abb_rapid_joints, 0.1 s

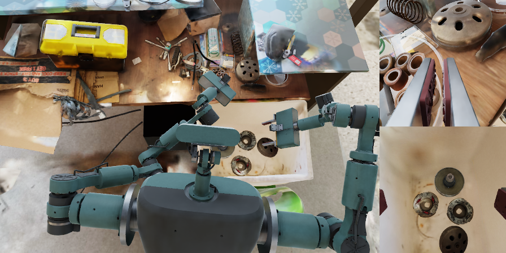R joints 68 89 70 83 -115 -65 30, 386 -277 22, -1 62 -78, 100 2 1, 86. L joints -160 -131 132 -69 31 62 -10, 597 -89 90, 72 -42 -56, -59 -79 -16, 5. Camera -9 30 1100, 35 2 -94, 9 -100 1
T_ROB_R: MoveAbsJ [68.2,88.9,70.4,82.6,-114.7,-64.7,30.3], vmax, fine, tool0;
T_ROB_R: g_MoveTo 86.0;
T_ROB_L: MoveAbsJ [-159.7,-131.3,132.2,-69.3,30.6,61.8,-10.2], vmax, fine, tool0;
T_ROB_L: g_MoveTo 5.0;

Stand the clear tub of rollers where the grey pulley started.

T_ROB_R: MoveAbsJ [67.9,88.8,70.4,82.7,-114.6,-64.5,30.0], vmax, fine, tool0;
T_ROB_L: MoveAbsJ [-160.0,-131.7,132.0,-61.8,32.6,54.6,-14.0], vmax, fine, tool0;
T_ROB_L: g_MoveTo 0.0;
